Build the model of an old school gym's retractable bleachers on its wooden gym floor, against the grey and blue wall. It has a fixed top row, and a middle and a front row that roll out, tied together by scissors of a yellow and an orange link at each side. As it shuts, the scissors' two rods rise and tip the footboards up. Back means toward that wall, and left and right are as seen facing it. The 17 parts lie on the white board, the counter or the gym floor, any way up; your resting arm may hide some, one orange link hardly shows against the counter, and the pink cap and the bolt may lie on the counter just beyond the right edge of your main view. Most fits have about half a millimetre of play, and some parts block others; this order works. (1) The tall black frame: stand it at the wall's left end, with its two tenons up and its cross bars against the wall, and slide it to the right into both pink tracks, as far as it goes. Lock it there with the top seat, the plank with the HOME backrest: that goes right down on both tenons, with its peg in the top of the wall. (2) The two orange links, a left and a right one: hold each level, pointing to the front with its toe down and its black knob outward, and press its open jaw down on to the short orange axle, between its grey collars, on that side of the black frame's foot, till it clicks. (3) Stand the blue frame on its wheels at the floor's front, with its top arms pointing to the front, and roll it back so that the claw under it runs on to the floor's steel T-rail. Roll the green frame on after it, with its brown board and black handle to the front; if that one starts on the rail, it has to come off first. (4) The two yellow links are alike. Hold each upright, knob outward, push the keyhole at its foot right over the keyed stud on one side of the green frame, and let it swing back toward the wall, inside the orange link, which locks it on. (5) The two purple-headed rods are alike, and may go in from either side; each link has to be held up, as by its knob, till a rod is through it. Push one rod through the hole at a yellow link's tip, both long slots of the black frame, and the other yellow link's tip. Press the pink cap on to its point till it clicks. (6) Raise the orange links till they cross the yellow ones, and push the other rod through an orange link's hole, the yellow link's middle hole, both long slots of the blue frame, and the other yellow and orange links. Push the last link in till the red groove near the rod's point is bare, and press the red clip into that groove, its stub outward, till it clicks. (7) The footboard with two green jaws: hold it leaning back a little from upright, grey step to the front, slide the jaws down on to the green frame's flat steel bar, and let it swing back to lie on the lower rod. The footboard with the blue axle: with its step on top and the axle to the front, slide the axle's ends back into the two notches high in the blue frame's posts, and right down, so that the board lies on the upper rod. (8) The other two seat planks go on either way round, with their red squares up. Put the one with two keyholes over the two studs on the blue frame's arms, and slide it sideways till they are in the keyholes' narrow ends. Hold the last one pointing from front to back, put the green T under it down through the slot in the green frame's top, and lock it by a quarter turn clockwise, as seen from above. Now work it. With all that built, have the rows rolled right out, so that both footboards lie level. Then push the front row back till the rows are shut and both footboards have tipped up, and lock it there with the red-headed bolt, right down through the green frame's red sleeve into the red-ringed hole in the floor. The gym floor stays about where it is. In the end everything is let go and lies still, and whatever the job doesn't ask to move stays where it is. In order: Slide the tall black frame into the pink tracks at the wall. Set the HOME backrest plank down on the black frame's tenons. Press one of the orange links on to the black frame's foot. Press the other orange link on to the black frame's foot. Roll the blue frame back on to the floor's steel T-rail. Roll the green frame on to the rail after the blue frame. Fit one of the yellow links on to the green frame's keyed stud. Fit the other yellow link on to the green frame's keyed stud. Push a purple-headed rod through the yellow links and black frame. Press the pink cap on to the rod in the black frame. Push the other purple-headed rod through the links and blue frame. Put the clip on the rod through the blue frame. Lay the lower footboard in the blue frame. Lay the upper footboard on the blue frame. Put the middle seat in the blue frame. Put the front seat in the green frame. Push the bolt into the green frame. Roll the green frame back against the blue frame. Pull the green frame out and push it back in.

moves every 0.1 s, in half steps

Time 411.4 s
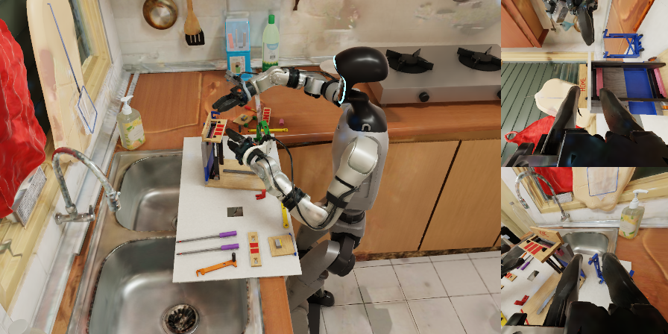C539 R475685552419532451460530586028e557673575 L485682510440495580497600504028e546704449

L501504498
L501506498
L498506499
L500506500
L500506500
L498504499
L500504500
L498508486485498504508
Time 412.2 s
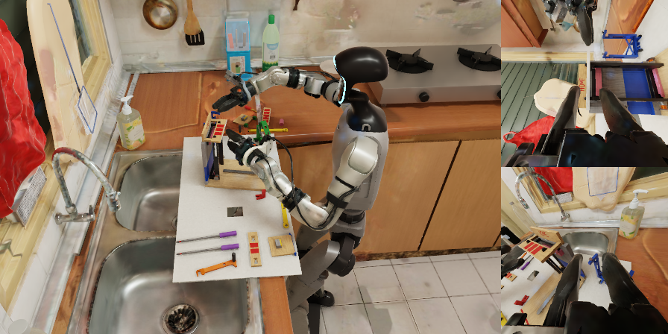C539 R475685552419532451460530586028e557673575 L485682510440497580498600503029e546703449

L498510473470496510508
L499518464459496512500
L502522467456498512500
L502528464456500509500
L500534463455500507500
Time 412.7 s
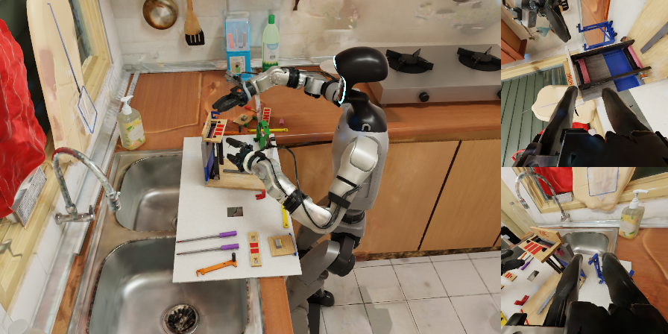C539 R475685552419532451460530586028e557673575 L485688502439517577492596472035e546698441

L497538458455500504500
L493540452453498503500
L489540444454498501500
L489540442456498499500
L485540434455496497500
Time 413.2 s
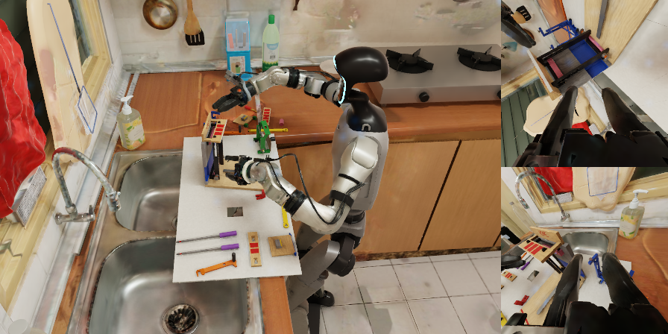C539 R475685552419532451460530586028e557673575 L484696491439542567491580441035e546691435

L484536428455494497500
L483530420456492495500
L482526417459492495500
L485518436471492496500
L486514435474490495500
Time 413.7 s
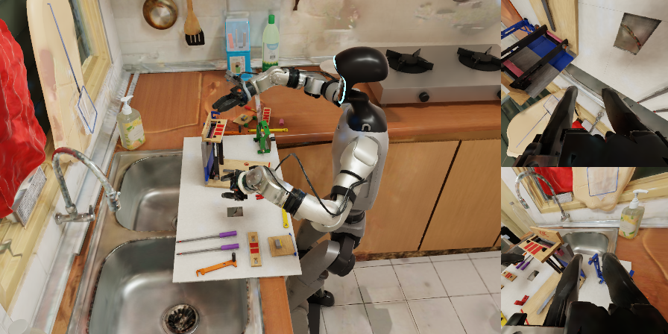C539 R475685552419532451460530586028e557673575 L482703476439562549497560420035e546683430

L485514426471488496500
L485510426472488497500
L487510423472488494500
L488510419472486494500
L488508419473484492500
